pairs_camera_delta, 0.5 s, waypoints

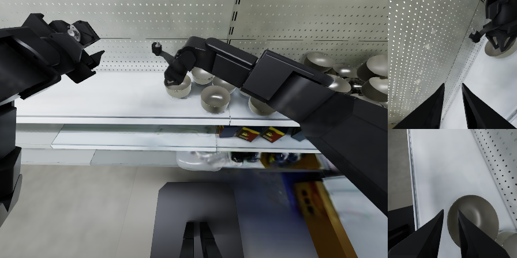R -106 -202 487, -60 22 77, 27 -85 45, 27. L -248 -208 283, 16 -72 67, 37 68 64, 33. Base. Camera 428, 0 -49 -87

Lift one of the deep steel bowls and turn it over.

R: position x=-2 y=+25 z=+47 rotation rx=-0.3 ry=+0.4 rz=+0.1 grip=+2 | L: position x=+0 y=+0 z=+0 grip=+1 | base forward=+0 left=+0 turn_left=+0.0
